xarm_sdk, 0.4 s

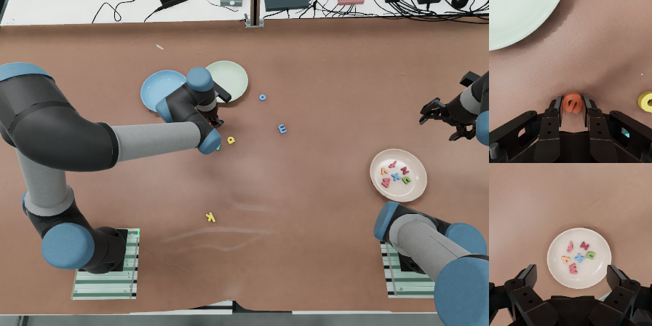R 330 -518 255, 0 0 -100, -58 -82 0, 85. L 477 183 21, 0 0 -100, -68 -73 0, 23. Camera -50 36 1046, 33 2 -94, 0 -100 -2
right.set_servo_cartesian([329.6, -517.6, 255.3, -179.9, 0.3, -35.3])
right.set_gripper_position(848)
left.set_servo_cartesian([477.0, 182.5, 21.5, 180.0, -0.1, -42.9])
left.set_gripper_position(233)

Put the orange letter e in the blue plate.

right.set_servo_cartesian([329.6, -517.7, 255.4, -179.9, 0.3, -35.4])
right.set_gripper_position(846)
left.set_servo_cartesian([496.7, 203.7, 72.7, 180.1, 0.0, -40.8])
left.set_gripper_position(3)
